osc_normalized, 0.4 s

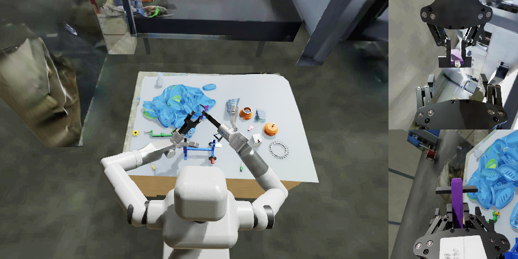R 520 -26 343, 78 60 -19, 19 -51 -84, 15. L 524 20 314, 60 -62 51, 18 -51 -84, 70. Camera -122 19 1243, 51 1 -86, 3 -100 1

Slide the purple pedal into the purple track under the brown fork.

[-0.003, 0.001, -0.004, -0.002, 0.000, 0.003, 1.00, 0.161, -0.182, 0.151, 0.005, -0.013, -0.017, -0.99]
